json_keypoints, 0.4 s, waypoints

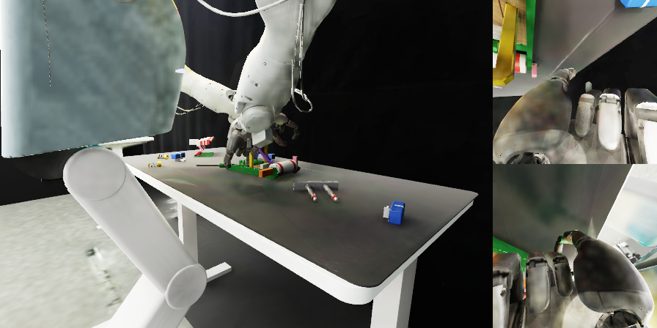R 299 -73 51, -24 24 -94, -76 -65 3, 11, tips -33 -86 197, -30 -101 197, -18 -75 101, 2 -78 93, 20 -85 82. L 619 -33 99, 45 -13 -88, 88 -8 46, 34, tips -48 79 196, -48 123 198, -21 77 100, 0 79 94, 18 86 83. Camera -139 -683 200, 63 75 -19, 77 -64 0
{"right": {"points": [328.3, -102.4, 163.5, 310.9, -63.3, 50.3, 287.1, -83.6, 51.3], "thumb": [-33.0, -86.1, 197.5], "index": [-29.9, -101.3, 197.0], "middle": [-17.5, -75.4, 101.5], "ring": [2.2, -77.6, 93.4], "little": [20.0, -84.8, 81.7]}, "left": {"points": [564.7, -17.1, 204.8, 642.7, -35.0, 111.4, 595.0, -30.8, 86.4], "thumb": [-47.6, 79.0, 196.4], "index": [-47.5, 123.2, 197.7], "middle": [-20.6, 77.5, 100.0], "ring": [-0.4, 79.2, 93.9], "little": [17.9, 86.0, 82.7]}}

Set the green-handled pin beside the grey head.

{"right": {"points": [378.3, -175.6, 162.2, 333.8, -124.0, 63.0, 316.3, -131.8, 68.8], "ring": [2.3, -77.5, 93.5]}, "left": {"points": [536.0, 50.3, 209.5, 607.2, 44.0, 109.5, 558.0, 43.0, 88.8]}}
